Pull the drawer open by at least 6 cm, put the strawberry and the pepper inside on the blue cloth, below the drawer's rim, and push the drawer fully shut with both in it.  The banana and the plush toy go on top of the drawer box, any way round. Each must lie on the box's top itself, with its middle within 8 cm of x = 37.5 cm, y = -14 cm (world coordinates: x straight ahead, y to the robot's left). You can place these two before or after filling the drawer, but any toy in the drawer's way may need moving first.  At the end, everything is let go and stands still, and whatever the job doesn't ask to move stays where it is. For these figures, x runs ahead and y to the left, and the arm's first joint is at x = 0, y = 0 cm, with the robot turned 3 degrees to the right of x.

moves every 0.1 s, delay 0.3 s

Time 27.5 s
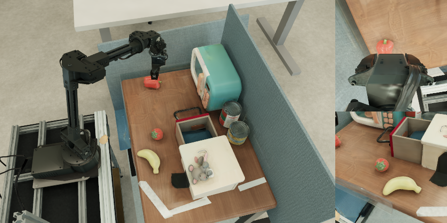C557 R489675412501600500510500600055

R499519498
R499507498
R499502499
hold
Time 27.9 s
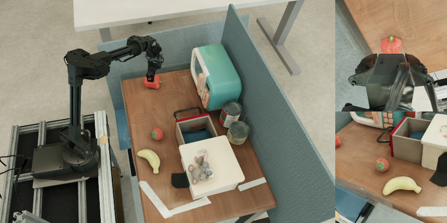C557 R487685414501600500514500599055

hold
hold
hold
hold
hold
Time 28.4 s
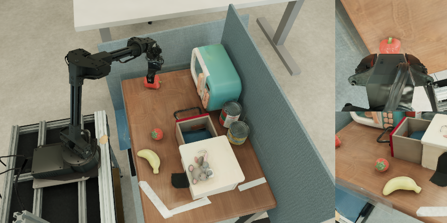C557 R487685414502600499514501599055

hold
R500509500
R499518500
R498522499
R499520499
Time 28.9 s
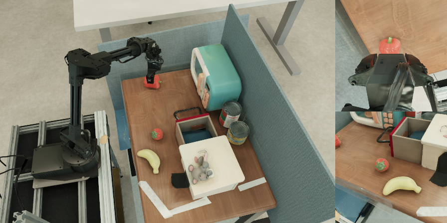C557 R488686414503600499514500599055

R500511499499500501473
R500504499499500501473
R500500500500500500484
R500500500500500500487
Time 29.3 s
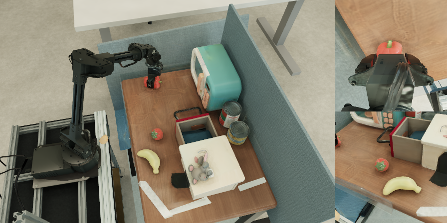C557 R487694414502600498514501599045

R500500500500500500487
R500500500500500500487
R500488500
R500476500
R500469500
R502463502
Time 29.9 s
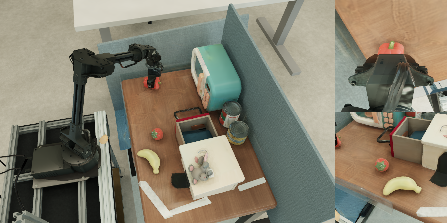C557 R487694413502600498514502599042

R501476502
R501490502
R500496501
R501496501
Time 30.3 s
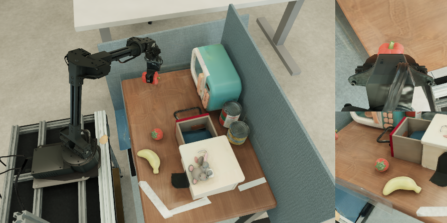C557 R487684413501600497514503599042

R501497501
R500496501
R500498500
R500498500
hold
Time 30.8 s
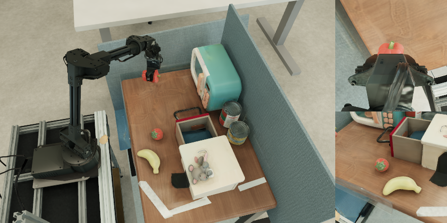C557 R487684413501600497514503599042

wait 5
R508495485500487500490
R516489471500474500490
R524484456500465500490
R530483445500461501490
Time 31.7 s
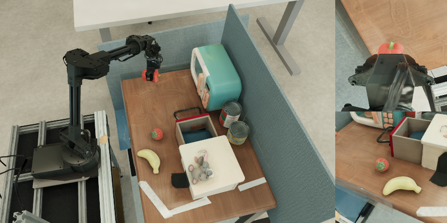C557 R487682413503600498504502600042

R530481443500460502490
R531481444501460501490
R530482444501460501490
R529482443500460501490
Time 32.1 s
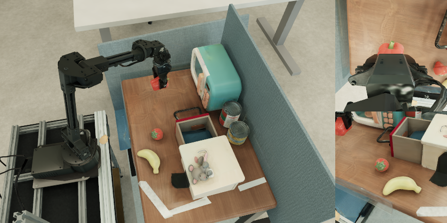C557 R497674394505600499444504583042

R528484445501461501490
R528486448502463501490
R527490450501466501490
R526495452501467501490
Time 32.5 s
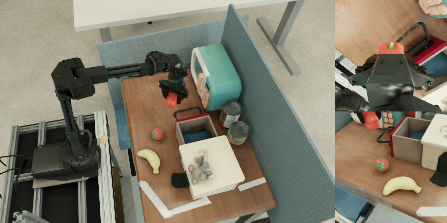C557 R508668371503600500404503529042

R520511462501475501490
R515527471501484501490
R509536483501492501490
R503540491
